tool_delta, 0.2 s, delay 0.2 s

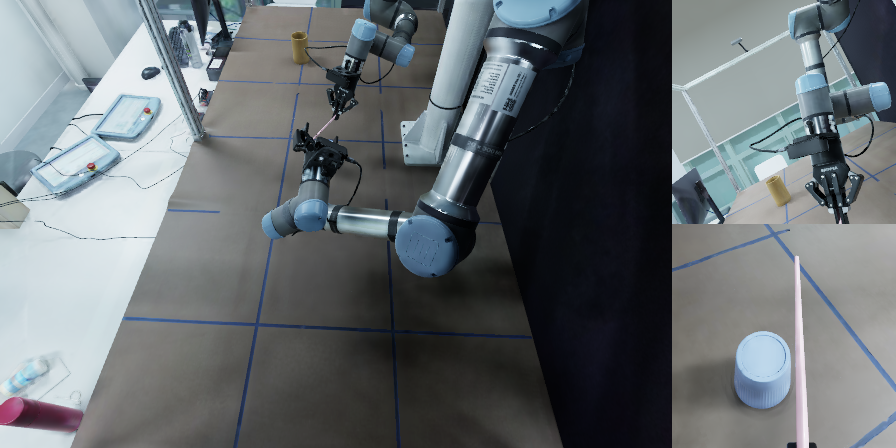R 4 845 1075, -30 90 -30, -82 -9 56, 8. L -38 666 778, 6 0 100, 88 47 -5, 88. Camera 1010, 0 82 57, 100 -1 0

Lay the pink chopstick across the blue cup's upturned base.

R519464515507505511492 L500500500500500500499
